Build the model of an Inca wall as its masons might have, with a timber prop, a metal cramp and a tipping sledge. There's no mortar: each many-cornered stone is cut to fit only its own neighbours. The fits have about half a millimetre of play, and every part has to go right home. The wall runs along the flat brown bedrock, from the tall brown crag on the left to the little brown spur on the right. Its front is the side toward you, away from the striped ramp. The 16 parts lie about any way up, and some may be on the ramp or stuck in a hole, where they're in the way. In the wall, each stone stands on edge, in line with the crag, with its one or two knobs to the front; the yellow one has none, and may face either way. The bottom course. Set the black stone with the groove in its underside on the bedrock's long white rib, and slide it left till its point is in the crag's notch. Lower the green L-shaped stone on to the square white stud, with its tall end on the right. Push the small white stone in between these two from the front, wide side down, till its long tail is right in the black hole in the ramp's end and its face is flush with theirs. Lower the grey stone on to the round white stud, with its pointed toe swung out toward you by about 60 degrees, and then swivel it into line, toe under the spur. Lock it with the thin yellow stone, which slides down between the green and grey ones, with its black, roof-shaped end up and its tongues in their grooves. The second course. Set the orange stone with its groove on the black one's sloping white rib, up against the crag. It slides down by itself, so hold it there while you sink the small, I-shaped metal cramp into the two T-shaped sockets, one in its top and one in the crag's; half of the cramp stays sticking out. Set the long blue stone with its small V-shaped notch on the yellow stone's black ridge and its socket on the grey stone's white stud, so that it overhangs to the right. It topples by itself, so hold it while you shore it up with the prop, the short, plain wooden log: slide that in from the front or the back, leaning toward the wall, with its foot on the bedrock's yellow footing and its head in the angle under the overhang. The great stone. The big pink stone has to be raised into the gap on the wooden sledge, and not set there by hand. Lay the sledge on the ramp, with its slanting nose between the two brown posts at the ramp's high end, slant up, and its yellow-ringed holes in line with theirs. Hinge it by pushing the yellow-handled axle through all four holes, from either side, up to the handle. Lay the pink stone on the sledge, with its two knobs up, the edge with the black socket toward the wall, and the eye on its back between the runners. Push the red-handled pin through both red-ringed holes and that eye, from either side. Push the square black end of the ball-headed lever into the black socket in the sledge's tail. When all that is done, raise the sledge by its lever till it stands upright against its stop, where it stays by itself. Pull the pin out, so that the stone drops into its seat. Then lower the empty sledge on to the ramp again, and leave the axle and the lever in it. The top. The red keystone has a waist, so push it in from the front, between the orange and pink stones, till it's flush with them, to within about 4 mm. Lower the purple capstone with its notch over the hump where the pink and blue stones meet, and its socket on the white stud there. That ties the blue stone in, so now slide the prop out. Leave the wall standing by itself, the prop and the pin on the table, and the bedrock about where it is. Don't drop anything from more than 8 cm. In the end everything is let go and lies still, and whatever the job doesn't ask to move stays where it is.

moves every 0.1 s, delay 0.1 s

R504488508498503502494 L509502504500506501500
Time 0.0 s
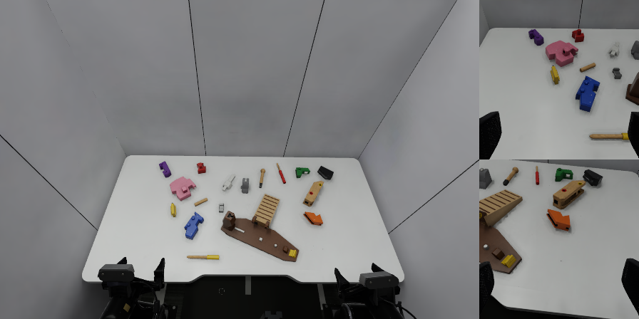C550 R587685302495552585599494510100 L436681309506548587600497495100

R508476515496506503495 L519504507500513501500
R508475515497506503500 L519504508500513501500
R510472521498507503500 L520505508500513501500
R511471527497508504500 L521506508500513501500
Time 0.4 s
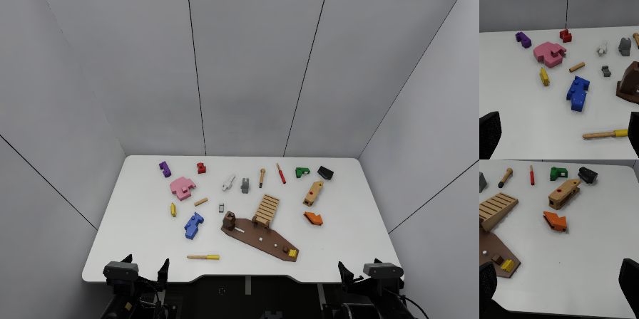C550 R588681304497555583600497506095 L439682310513548587599498486100

R512467532496509504500 L523506508500514501500
R509475525498507503500 L517505506499511500500
R509478528498507502500 L518504505499511500500
R510480533498507502500 L520505504500512500500
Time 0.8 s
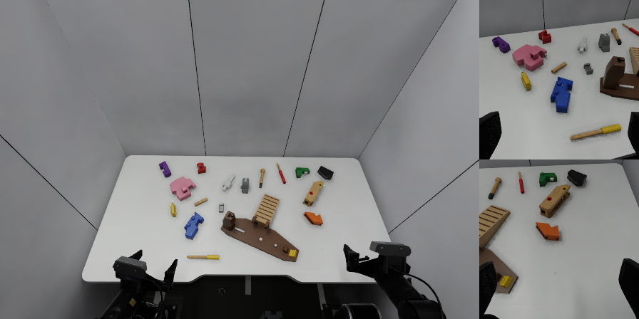C550 R592672313502560580600501497095 L445683311525548584596499472100

R511477539497508503500 L522506505500514500500
R509482530499506502500 L518505504500511500500
R508484531499506502500 L518505503500511500500
R507486536498505502500 L520505502500512500500
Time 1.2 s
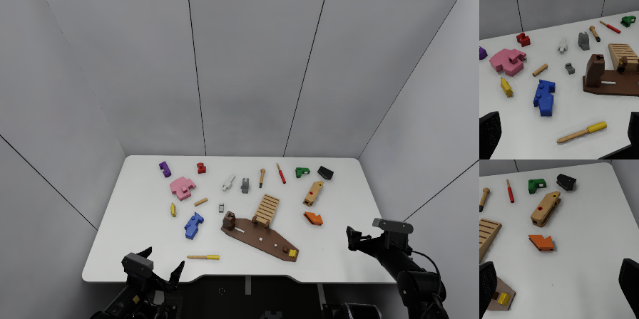C550 R595666322506564577599504489095 L451685312535547581592500460100

R509485543498507503500 L524506502500514500500
R508488533499505502500 L518505501500510500500
R508491533500505501500 L518505500501510500500
R509493538499506501500 L520506499501512500500
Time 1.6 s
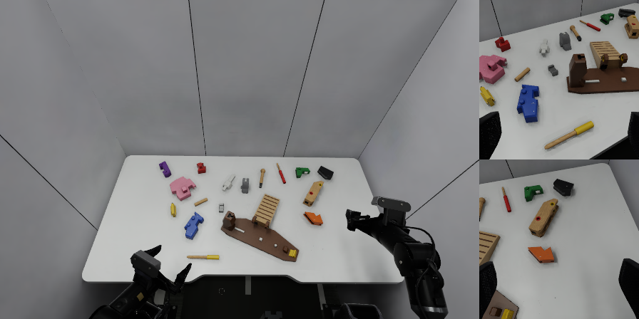C550 R596663332508567574599506484095 L456686313544547577587500450100

R509494545499507502500 L524507499501514499500
R507495534500506501500 L518505500500510499500
R506497534500505501500 L518505499500510499500
R507500538499505501500 L520506497500512499500
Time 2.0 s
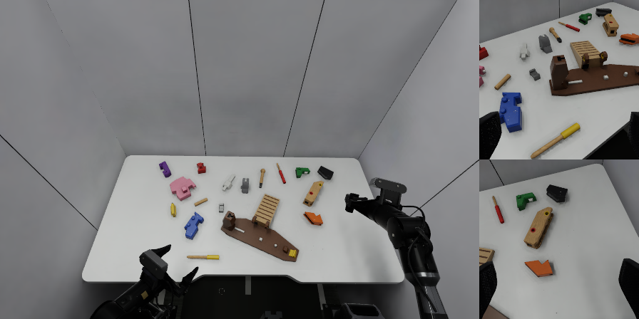C550 R599663345512570570597507477095 L463687312554545571579501439100

R508500545499505501500 L523508496501514499500
R506500534500504500500 L518506497501510499500
R506504534499504500500 L510504499500505500500
R506505537500505500500 L505502500
